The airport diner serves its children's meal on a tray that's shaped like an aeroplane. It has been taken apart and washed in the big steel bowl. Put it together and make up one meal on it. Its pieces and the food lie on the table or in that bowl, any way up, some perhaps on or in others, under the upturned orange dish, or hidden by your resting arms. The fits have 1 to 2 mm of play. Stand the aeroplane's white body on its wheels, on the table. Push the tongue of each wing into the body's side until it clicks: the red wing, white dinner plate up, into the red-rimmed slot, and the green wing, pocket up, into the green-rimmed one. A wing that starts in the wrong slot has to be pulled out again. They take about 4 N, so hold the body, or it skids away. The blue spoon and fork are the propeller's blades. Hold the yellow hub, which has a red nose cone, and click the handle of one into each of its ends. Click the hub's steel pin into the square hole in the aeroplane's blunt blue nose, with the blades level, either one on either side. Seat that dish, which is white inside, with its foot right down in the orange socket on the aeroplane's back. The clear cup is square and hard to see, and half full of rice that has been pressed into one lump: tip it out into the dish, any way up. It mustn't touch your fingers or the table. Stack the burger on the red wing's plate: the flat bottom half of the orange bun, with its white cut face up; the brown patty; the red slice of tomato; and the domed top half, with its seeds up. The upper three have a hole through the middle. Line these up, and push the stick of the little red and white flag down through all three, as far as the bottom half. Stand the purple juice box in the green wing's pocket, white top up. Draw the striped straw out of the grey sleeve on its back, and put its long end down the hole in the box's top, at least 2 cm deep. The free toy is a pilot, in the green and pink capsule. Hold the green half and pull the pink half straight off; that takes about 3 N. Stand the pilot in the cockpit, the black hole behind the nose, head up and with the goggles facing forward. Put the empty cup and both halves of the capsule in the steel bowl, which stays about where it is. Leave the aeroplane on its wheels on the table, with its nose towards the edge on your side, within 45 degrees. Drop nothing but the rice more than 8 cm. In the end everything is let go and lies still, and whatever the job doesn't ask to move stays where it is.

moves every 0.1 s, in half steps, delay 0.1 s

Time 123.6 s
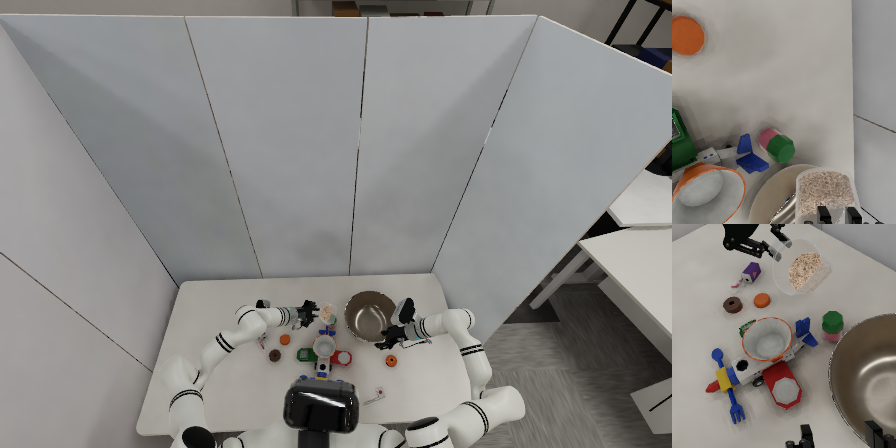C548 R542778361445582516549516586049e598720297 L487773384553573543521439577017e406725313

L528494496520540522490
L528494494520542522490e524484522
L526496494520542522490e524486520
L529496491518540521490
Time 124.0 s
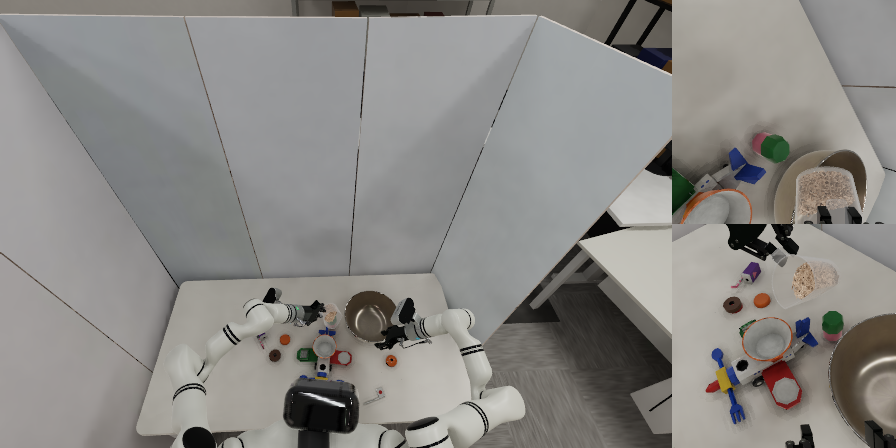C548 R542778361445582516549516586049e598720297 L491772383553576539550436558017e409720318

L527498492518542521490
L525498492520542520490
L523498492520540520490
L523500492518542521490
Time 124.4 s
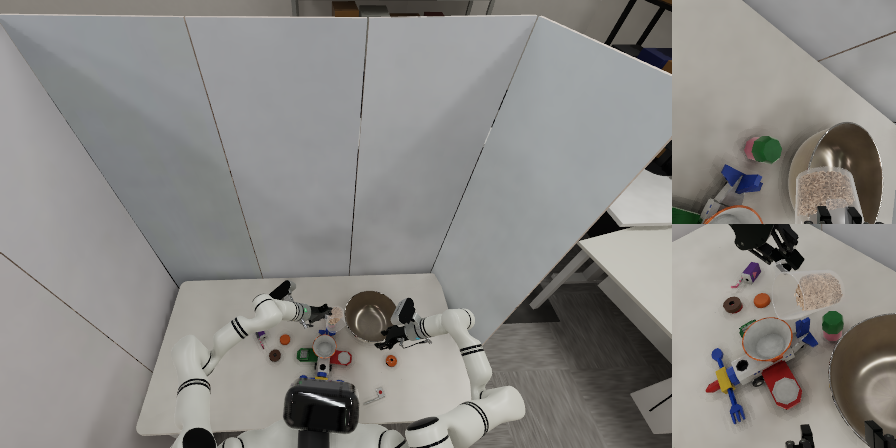C548 R542778361445582516549516586049e598720297 L497772381551579533576440526017e413715322

L521500492518542521490
L521502492518542521490
L521504490518542519490
L521504488518542519490e527494508
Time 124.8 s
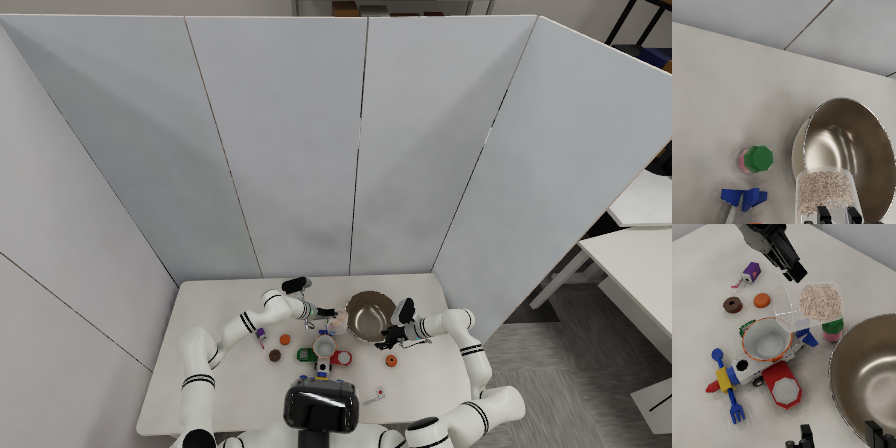C548 R542778361445582516549516586049e598720297 L500773380548583528588452491017e418711326

L519504488518544521490
L519504488518544519490
L519506488518544519490
L517508488518542519490
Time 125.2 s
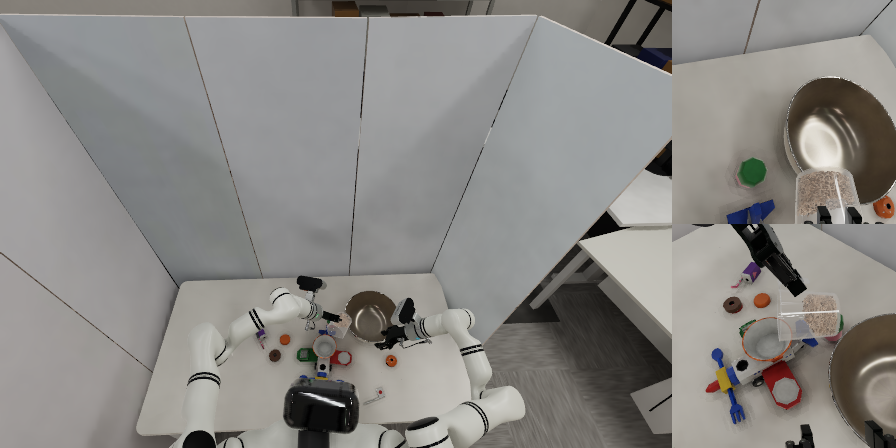C548 R542778361445582516549516586049e598720297 L504774378544586525585469457017e424709327

L517506488518542519490
L515506491516542519490
L513508491514538517490
L513510491513534515490
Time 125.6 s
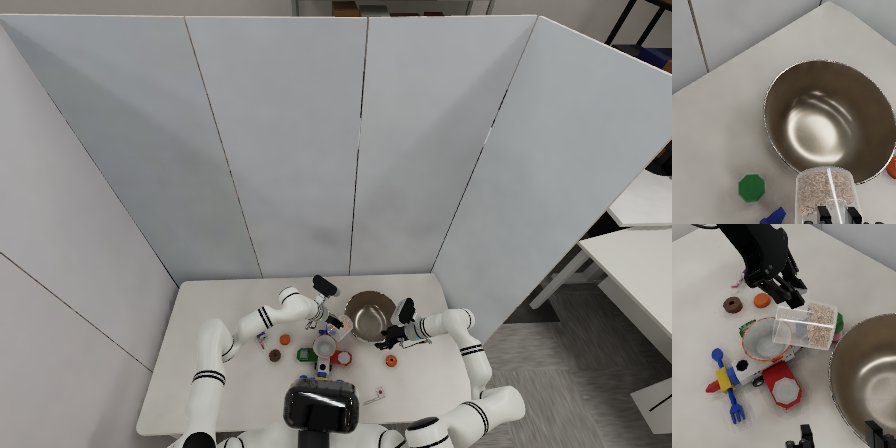C548 R542778361445582516549516586049e598720297 L506776376539589523570488430017e429706329

L511524491511530513490
L511534491509528511490
L507536493505516506490
L506534497
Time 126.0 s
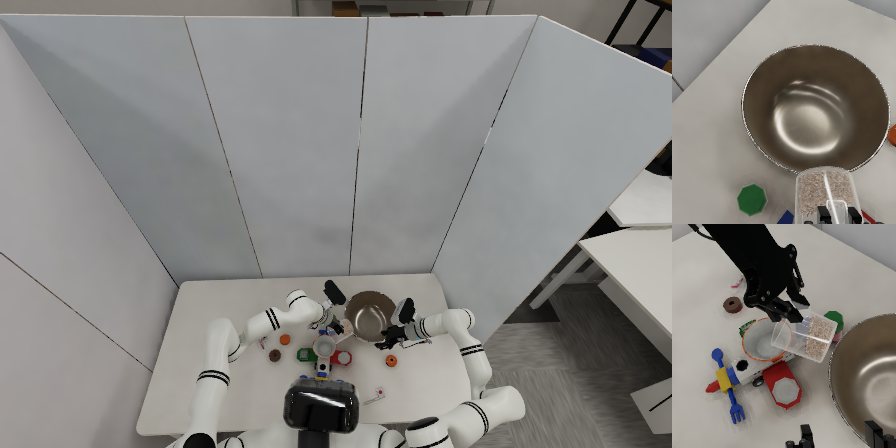C548 R542778361445582516549516586049e598720297 L508781375536591522554499416017e432706329

L502522500
L500508498
hold
hold
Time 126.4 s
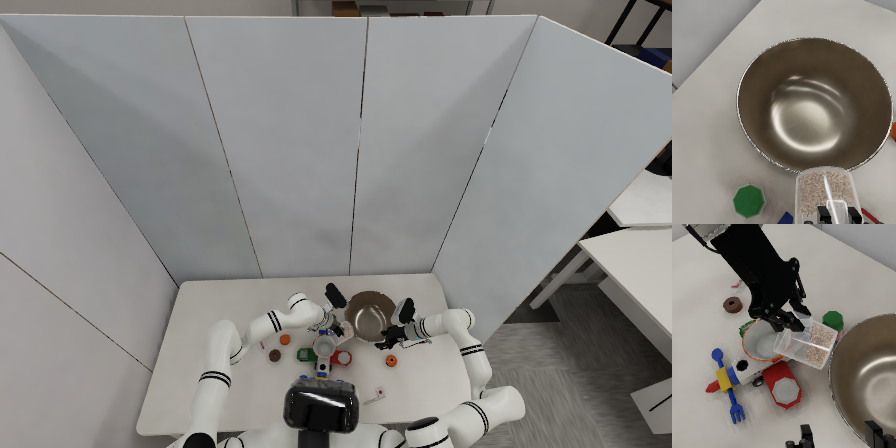C548 R542778361445582516549516586049e598720297 L508785375536591522554499416017e431709328

hold
L495498494509500487490
L487498489518500474490
L473504490519498470490
L469504495519498468490
L473502490519498468490
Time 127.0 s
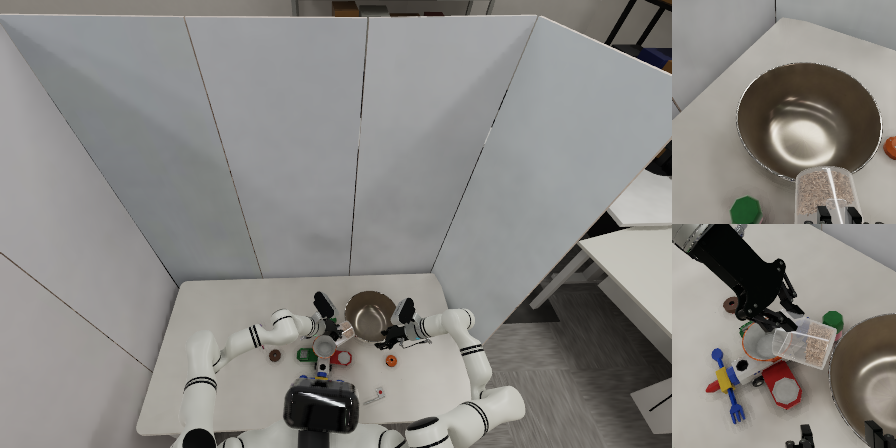C548 R542778361445582516549516586049e598720297 L507784373552579532553500415017e417717322

L471502489519496468490
L479502490514498475490
L483504491508498481490
L490500495509498485490e478528456
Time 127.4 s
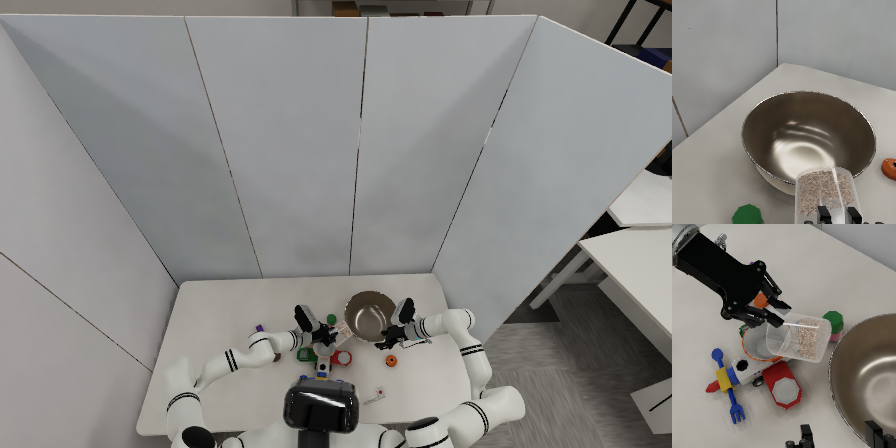C548 R542778361445582516549516586049e598720297 L503784371565565541553500415017e403726310

L489502493509500487490e480524460
L493500493507500485490
L492500495507498483490
L488502497507498485490
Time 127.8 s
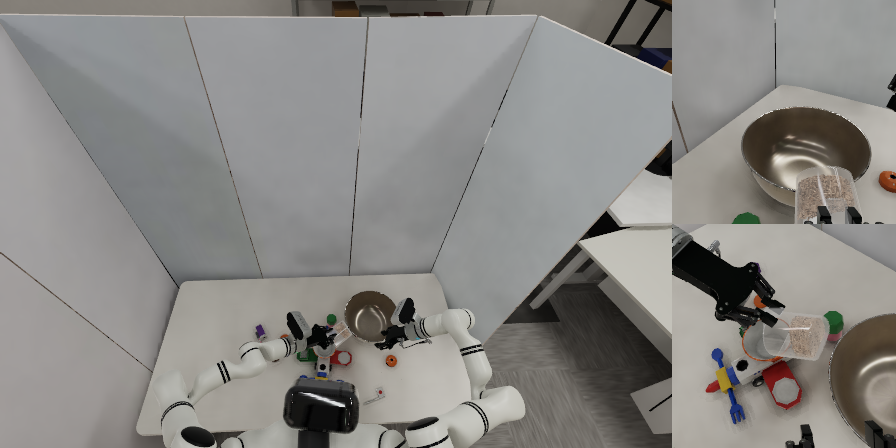C548 R542778361445582516549516586049e598720297 L501784369572553545553500415017e399731302

L488502495507498485490
L488500497509498487490
L488500499509498487490
L488498499509498485490
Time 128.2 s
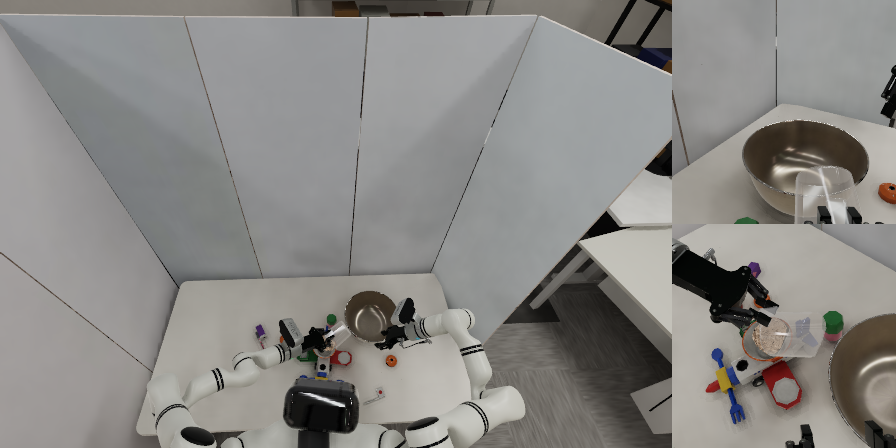C548 R542778361445582516549516586049e598720297 L499784368576543548553500415017e395729300

L488496499509500487490
L490494499511500485490
L490494499513500483490
L492496495513500483490
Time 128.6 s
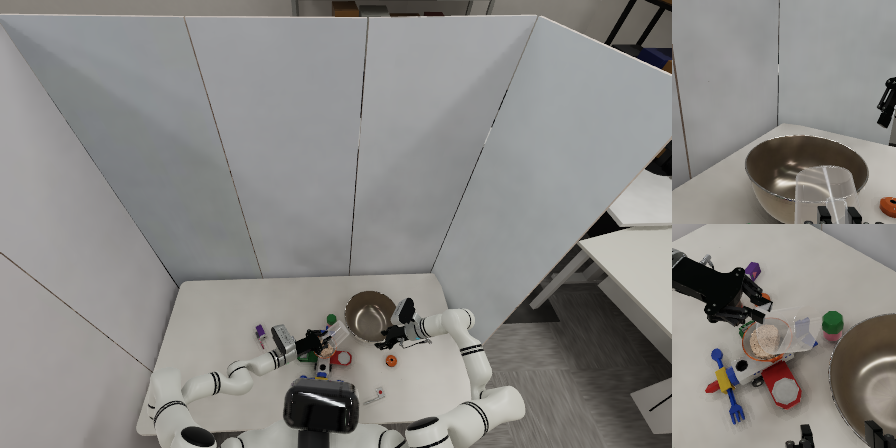C548 R542778361445582516549516586049e598720297 L497784367580531551554500416017e394727302

L493494493513500483490
L497498494507500489490
L497498494507502489490
L495494492509502483490e520534476
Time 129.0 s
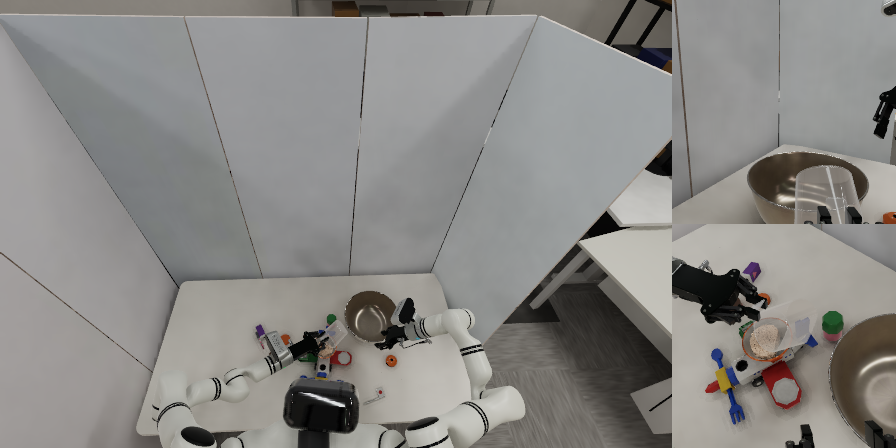C548 R542778361445582516549516586049e598720297 L495783366583519553554500416017e397730301

L493498491510500481490e525544468
L493500487512500481490
L499500490507500489490
L505500493
